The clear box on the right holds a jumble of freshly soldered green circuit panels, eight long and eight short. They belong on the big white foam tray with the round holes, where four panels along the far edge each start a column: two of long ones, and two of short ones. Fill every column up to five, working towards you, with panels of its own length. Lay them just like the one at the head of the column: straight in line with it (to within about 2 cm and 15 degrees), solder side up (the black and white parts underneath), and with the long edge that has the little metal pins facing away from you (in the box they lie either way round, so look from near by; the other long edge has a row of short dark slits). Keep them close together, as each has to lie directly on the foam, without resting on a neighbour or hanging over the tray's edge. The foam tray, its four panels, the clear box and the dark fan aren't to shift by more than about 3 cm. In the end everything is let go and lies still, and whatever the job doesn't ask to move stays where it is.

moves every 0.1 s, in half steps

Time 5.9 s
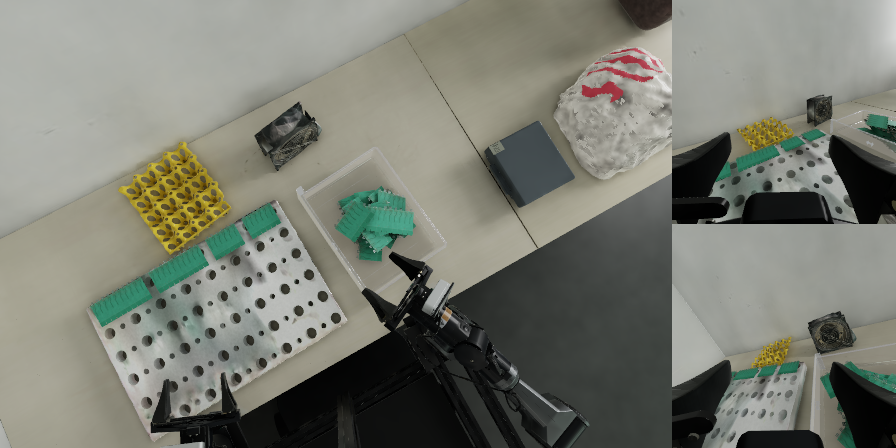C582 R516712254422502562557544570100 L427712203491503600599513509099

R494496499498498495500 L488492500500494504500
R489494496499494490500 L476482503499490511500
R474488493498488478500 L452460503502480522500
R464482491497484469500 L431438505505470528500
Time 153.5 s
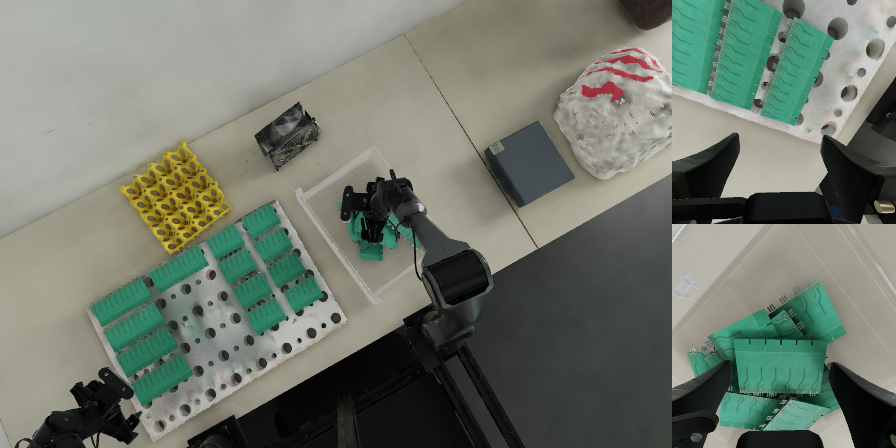C582 R517766290485599494513508599098 L378745184501600499577499437082

R499500502500500500476
R501500503500500500476
R500500500500500500488
R500500500500500500492
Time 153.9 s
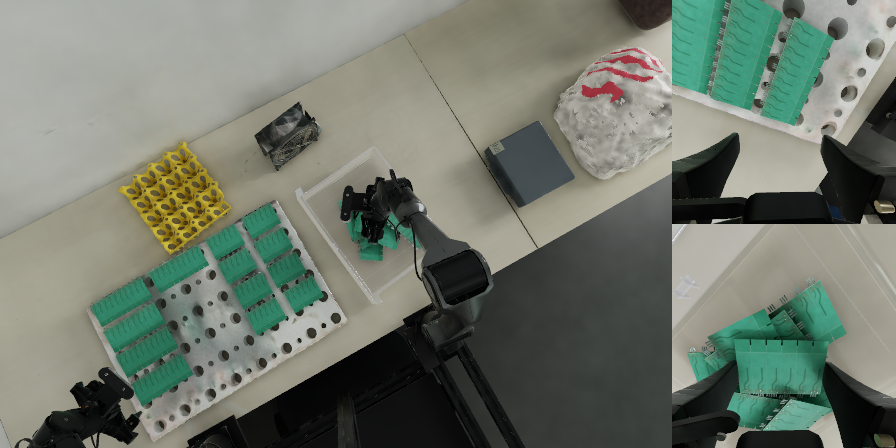C582 R517766290485599494513508599083 L378745184501600499577499437082

R501500503500500500492
R501500503500500500492
R495488502
R488478500500500500460
R481450494
R475422487502498501490
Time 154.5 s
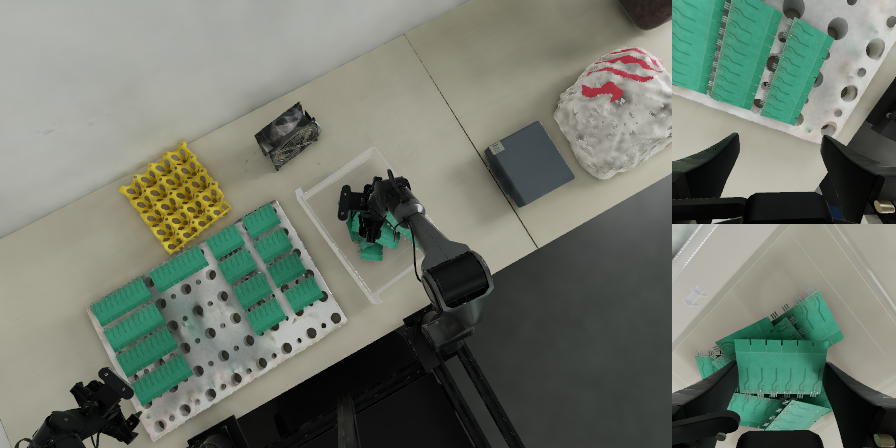C582 R514763290484599494513508599083 L378745184501600499577499437082

R450424466505468498490
R429440447507440495490
R416464433510418494490
R414474428513408493490
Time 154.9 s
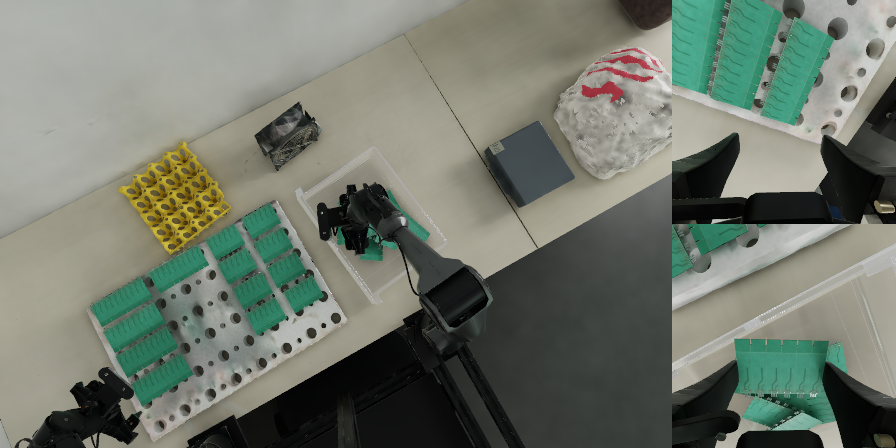C582 R502755281487599493481505598083 L378745184501600499577499437082

R415482426514404496490
R416484424514404496490
R418488421514404496490
R421494415514404496490
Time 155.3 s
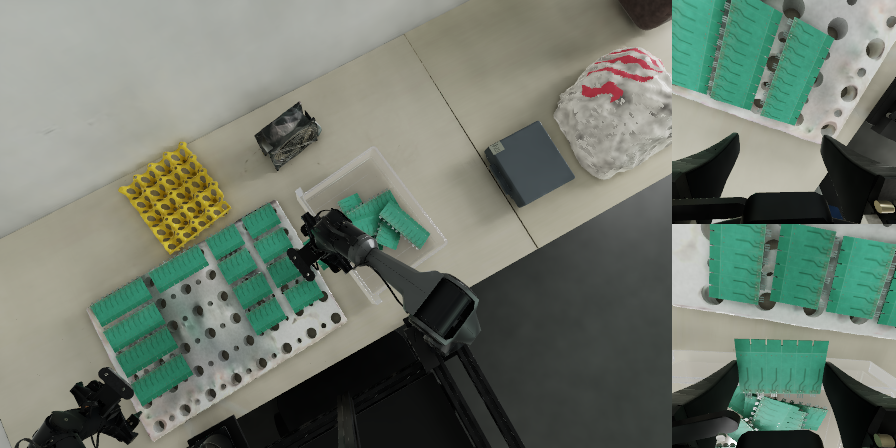C582 R487753267492599494433499574083 L378745184501600499577499437082

R428500408513406493490
R433500406512406495490
R439500400512408495490
R444500398514408496490
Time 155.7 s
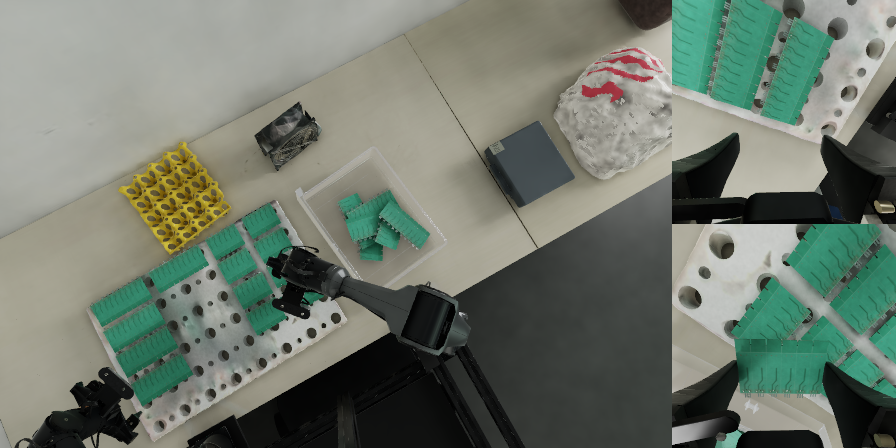C582 R475753250495600497404497529083 L378745184501600499577499437082

R450502392514408496490
R455504391513410498490
R461506387513412498490
R465506385513414498490
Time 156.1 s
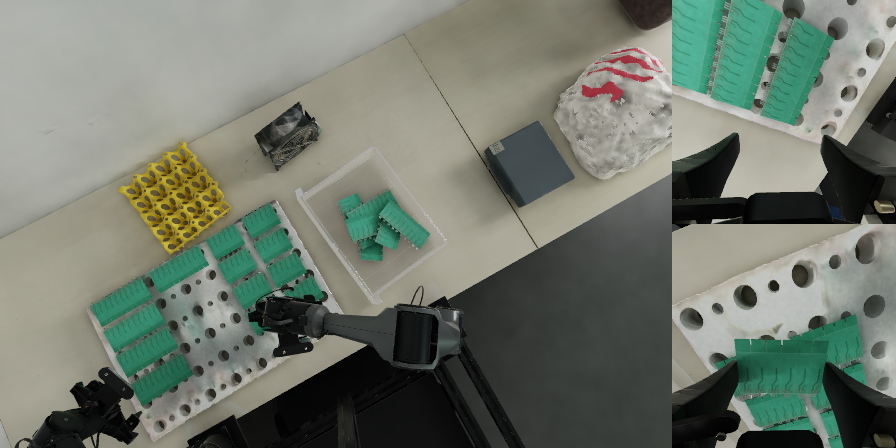C582 R467755230497600500403497478083 L378745184501600499577499437082

R471514395512428500490
R476520407510442499490
R480534441507466499490
R478542465504484500490
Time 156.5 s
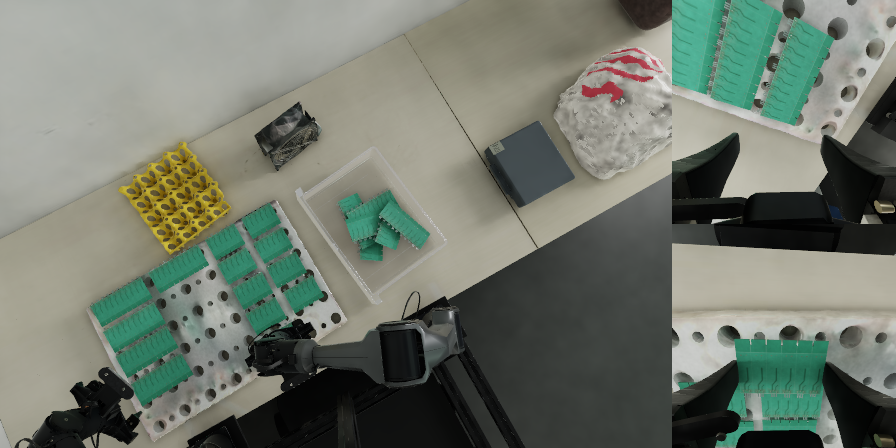C582 R465759215498600503413500450083 L378745184501600499577499437082

R481534489504494502490
R484522500
R486508504
R491502504
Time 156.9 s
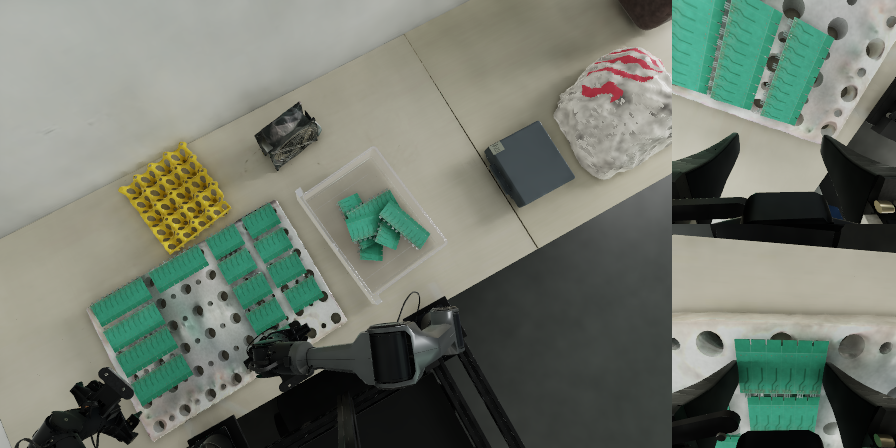C582 R463764214498600503414500449083 L378745184501600499577499437082

R494498503
R494496503
R494496503
R494496503
R494498503
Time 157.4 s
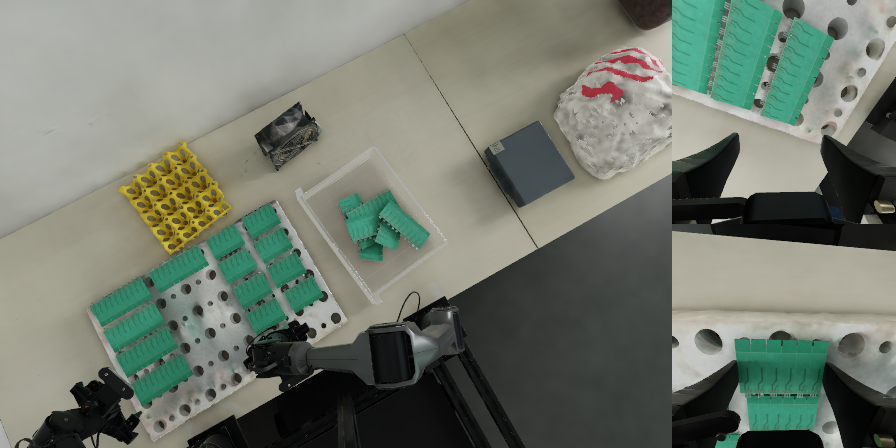C582 R462763214497600504414499448083 L378745184501600499577499437082

R496498503
hold
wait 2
R500504500
R499506502
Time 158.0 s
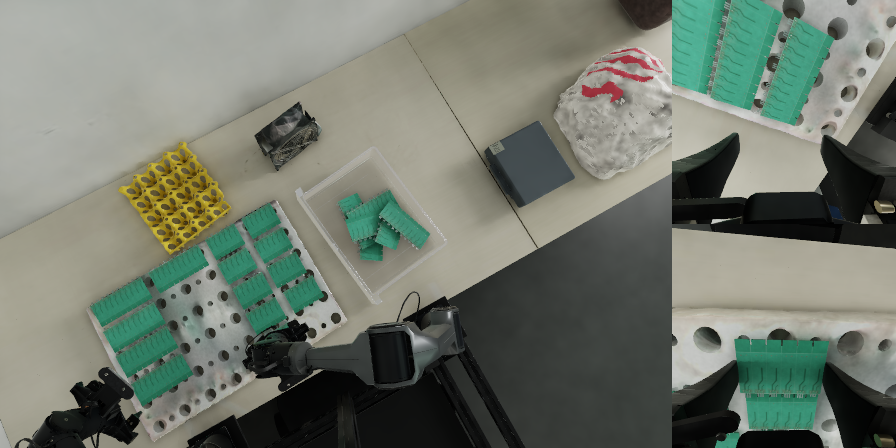C582 R462763215497600504414500448083 L378745184501600499577499437082

R499504502
hold
hold
hold
R499502502500500500514
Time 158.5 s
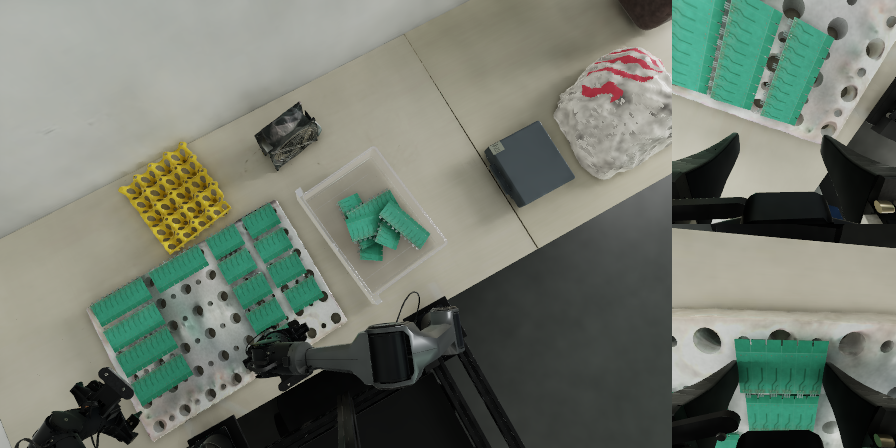C582 R462764215497600504414500448083 L378745184501600499577499437082

R499502502500500500510
R502502501500500500507
R500500500
hold
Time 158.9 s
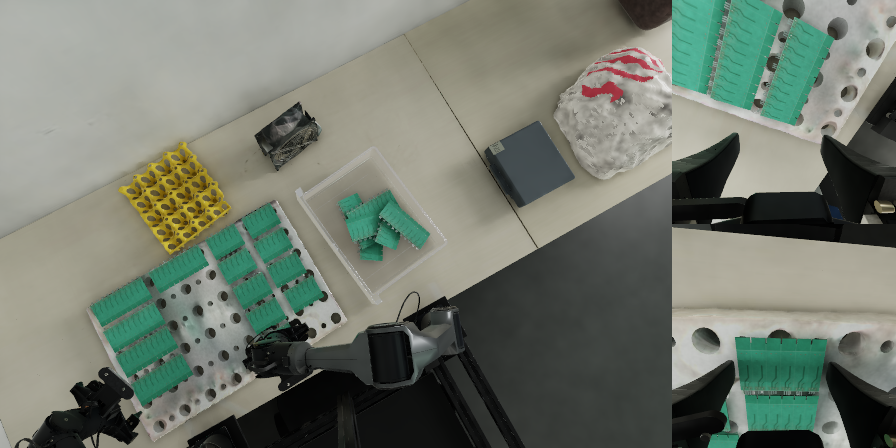C582 R462764215497600504414500448092 L378745184501600499577499437082

hold
R503484504
R506470506
R515456527497514501500
R529448548497528501500
R539458574493560501500
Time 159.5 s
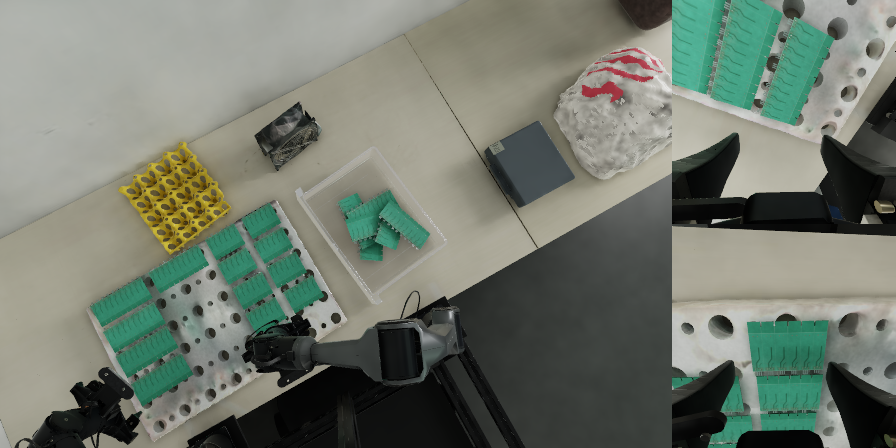C582 R463758220495600505410498456092 L378745184501600499577499437082

R549474586490584497500
R552484588489598496495
R552488584486602497495
R553490577486602497492
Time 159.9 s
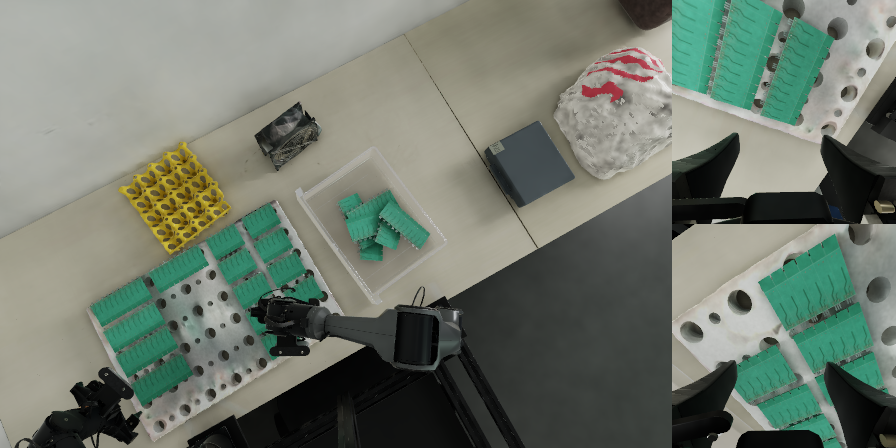C582 R470756235497600502400497507087 L378745184501600499577499437082

R554490573487604499494
R556490568487604499492
R557490563487604499495
R556492560487602499500
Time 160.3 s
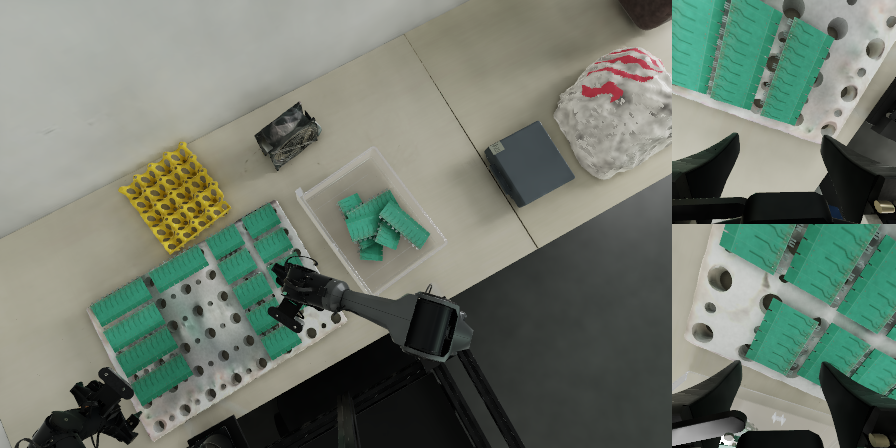C582 R479754247498600498420500561078 L378745184501600499577499437082

R555492558487602499500
R556492551488604500500
R557492550488604500500
R557492545487604502500
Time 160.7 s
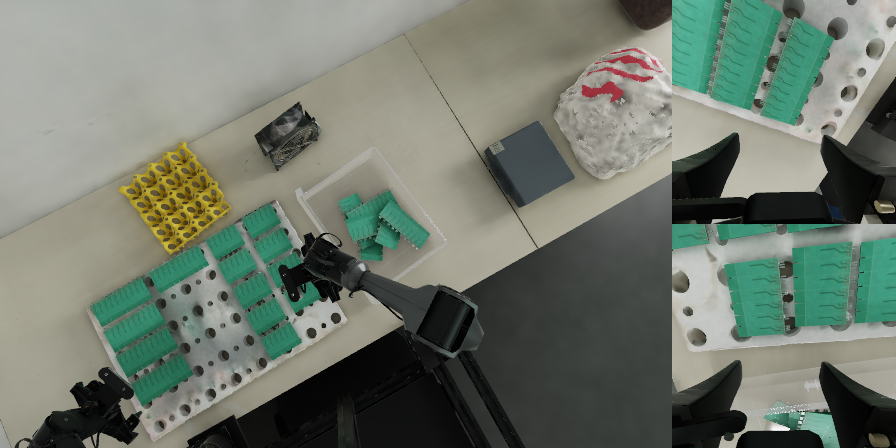C582 R488754256497600494467505594078 L378745184501600499577499437082

R558494543487604502500
R557494541487604502500
R558494536486604501500
R559494535486602501500
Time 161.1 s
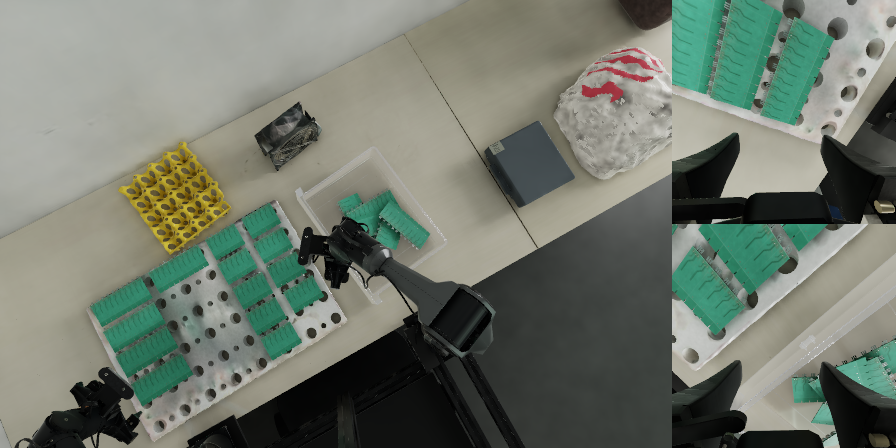C582 R498753264493599491524510597078 L378745184501600499577499437082

R558496532486602501500
R560498528486602504500
R561498527486604504500
R560498524486604504500
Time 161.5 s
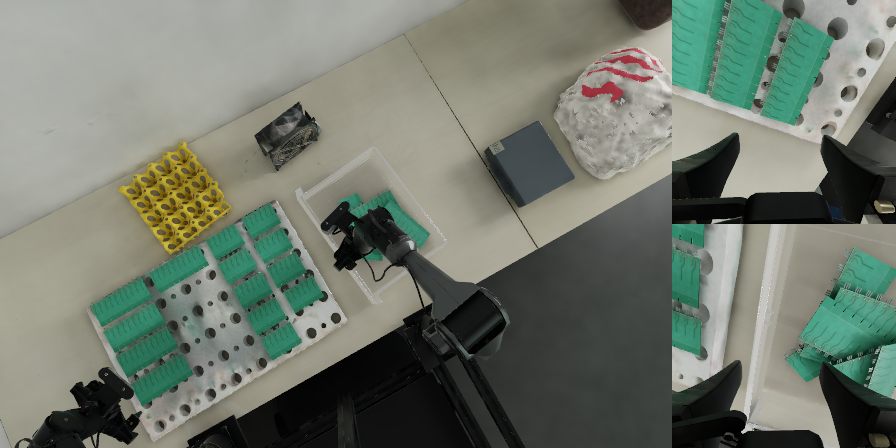C582 R508753269488599490573516567078 L378745184501600499577499437082

R558500523485604503500
R559502521485602503500
R560502519485602503500
R559504517486596504500
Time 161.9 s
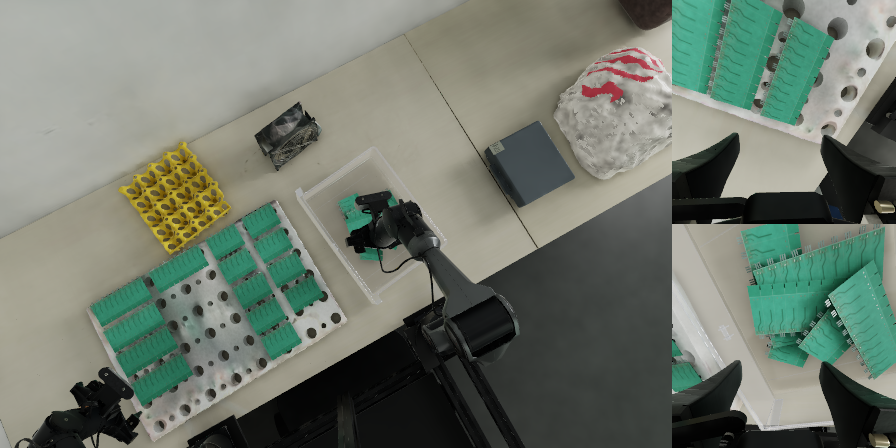C582 R519754273483598490597519515078 L378745184501600499577499437082

R556506515486590504500
R548510513488574505500
R542512511491562504500
R531512510495544504500
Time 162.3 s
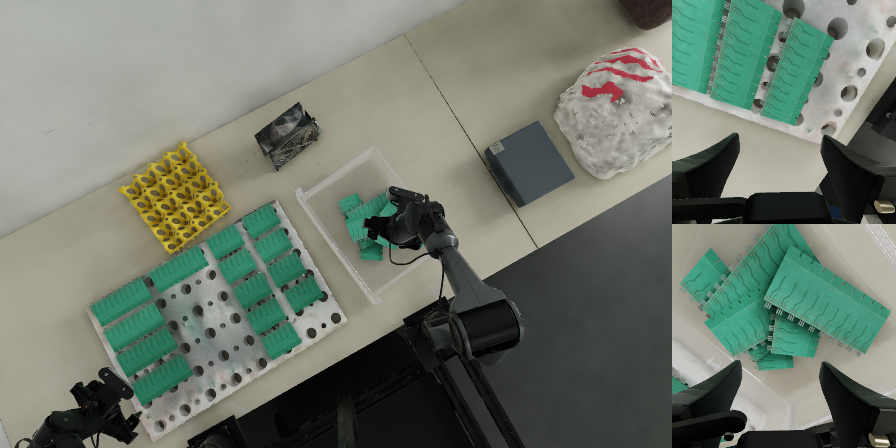C582 R526756276479597492596519478078 L378745184501600499577499437082

R525514509495530504500
R513510505498516504500
R506506501498508504500
R502506496
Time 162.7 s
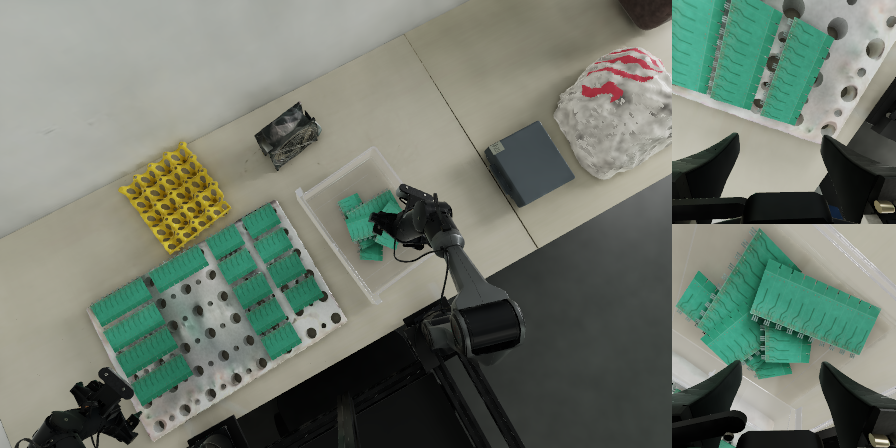C582 R529757278477597495592520466078 L378745184501600499577499437082

R501506494
R499506493
R499504493
R500502496
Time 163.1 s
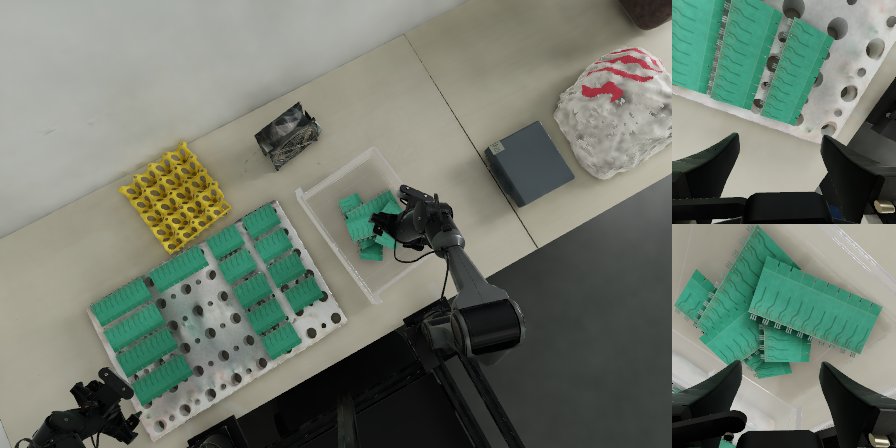C582 R529757277476597494592521466078 L378745184501600499577499437082

hold
hold
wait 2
R501512498
R501526498
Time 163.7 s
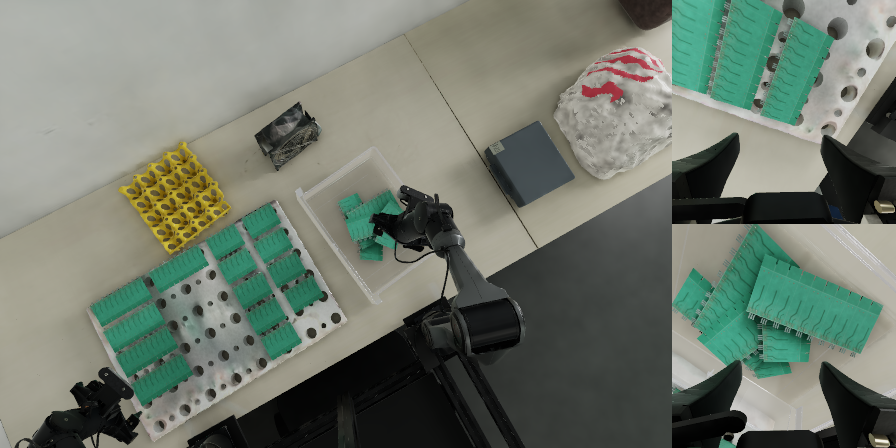C582 R529758277476597493591521465078 L378745184501600499577499437082

R498540499501498498500
R496546500
R493542501
R491536500
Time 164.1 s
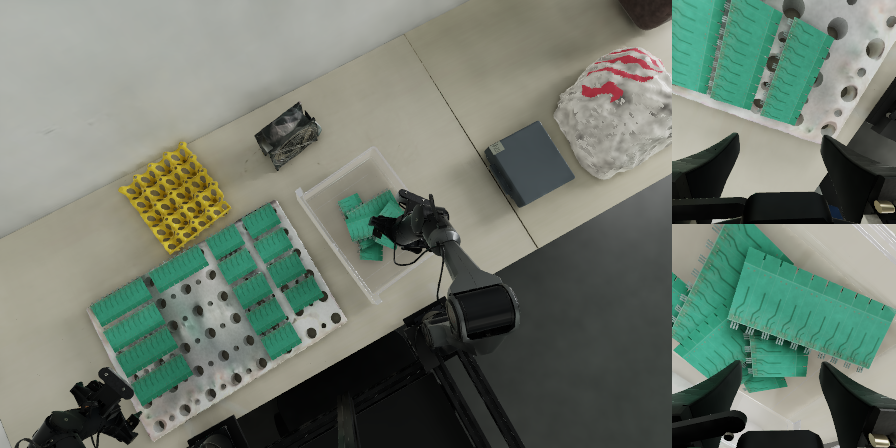C582 R529765276476597493591520465078 L378745184501600499577499437082

R490524501
R493514501
R495506502
R496502500
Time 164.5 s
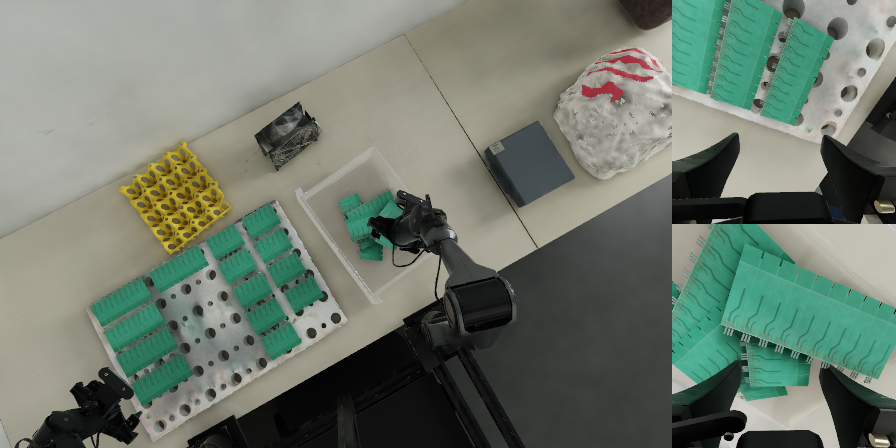C582 R529768276476597494591520465078 L378745184501600499577499437082

R496502500
R496500500
R496500500
R496500498
hold
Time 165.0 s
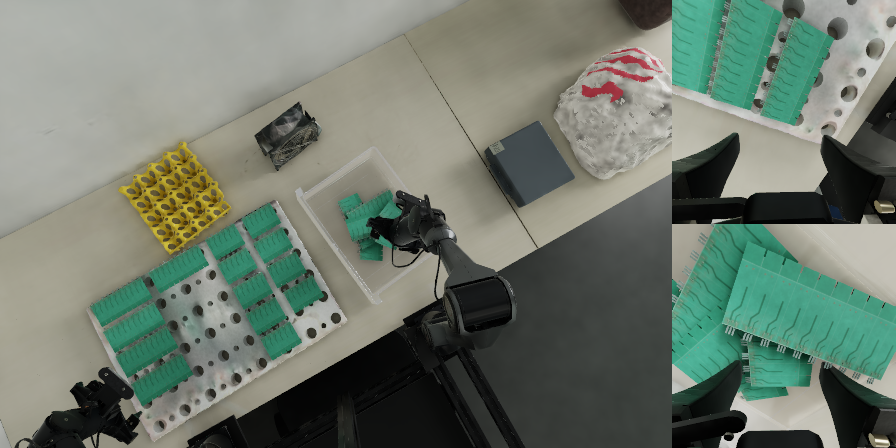C582 R528768276476597494592520465078 L378745184501600499577499437082

hold
hold
hold
R500500500500500500473
R500500500500500500473
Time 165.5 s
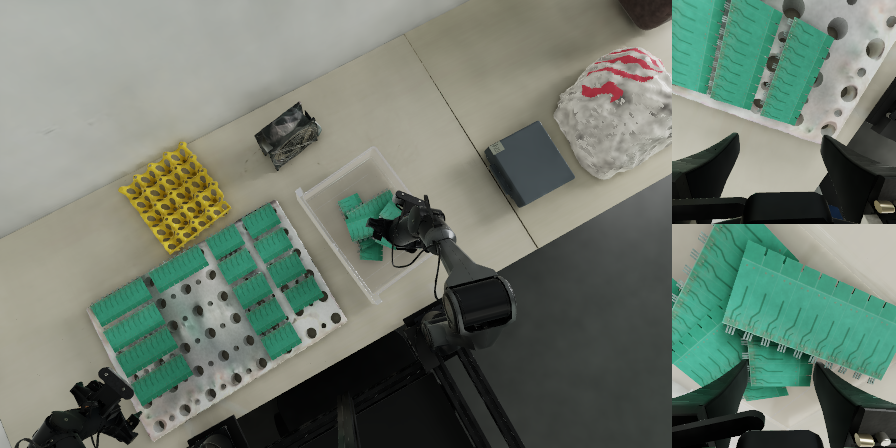C582 R528768276476597494592520466065 L378745183501600499577499437082

R500500500500500500486
R500500500500500500492
R500500500500500500492
R500500500500500500492
R496498498
R492496498
R485494494500500500460
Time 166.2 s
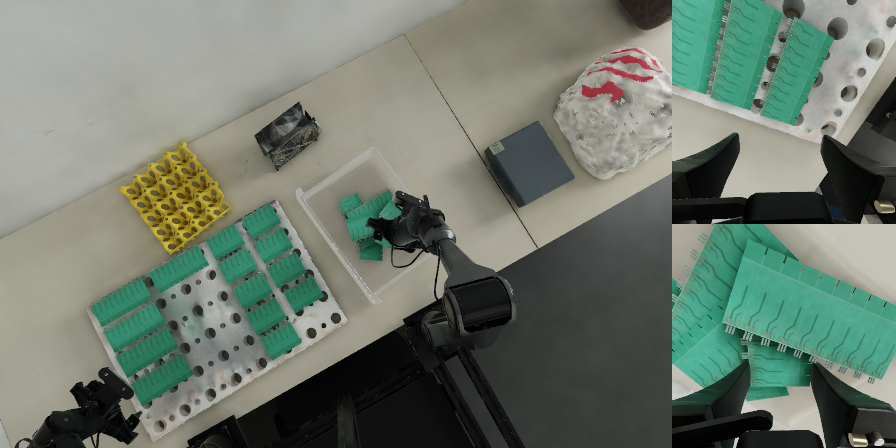C582 R528768276477597494592520465059 L378745183501600499577499437082

R478492490
R472490489
R470488488
R470488488
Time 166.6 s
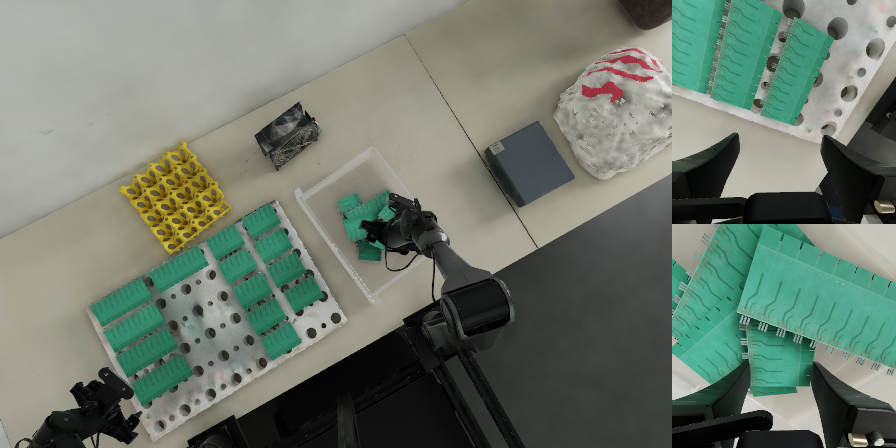C582 R523767275477597494592520465059 L378745183501600499577499437082

R472488489
R475490491
R479490493
R488492498
